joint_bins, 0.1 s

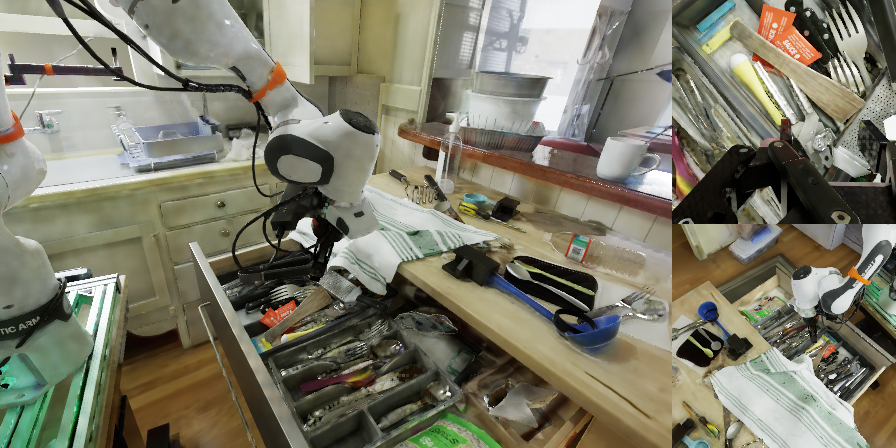R joints -15 14 5 -128 20 133 5, 510 -47 3, -7 29 -96, 54 82 21, 53. Camera 273 -598 417, 40 80 -45, 90 -43 4

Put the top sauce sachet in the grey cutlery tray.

128 128 128 125 131 130 129 152
